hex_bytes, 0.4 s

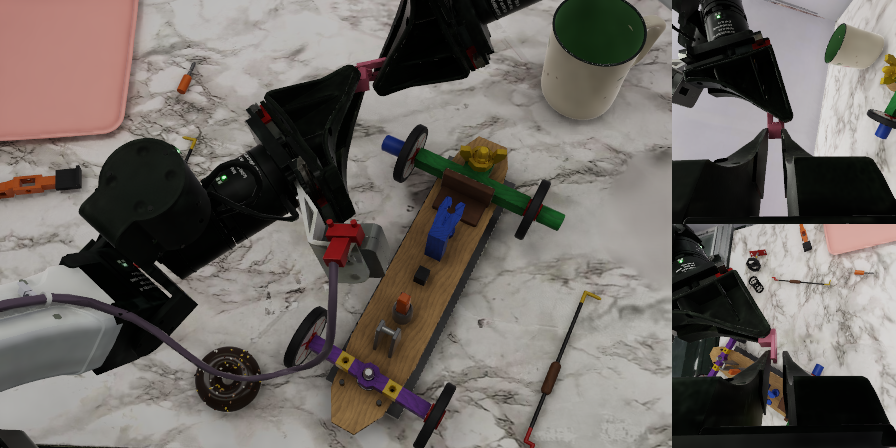R 18 453 347, -89 43 -11, 0 25 97, 13. L -9 451 322, 85 -8 53, 21 96 -18, 13. Camera 697, -5 91 41, 100 5 0

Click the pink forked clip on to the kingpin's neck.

8A271E6B57F87CB8E5DBA8948307787CE775708FFF
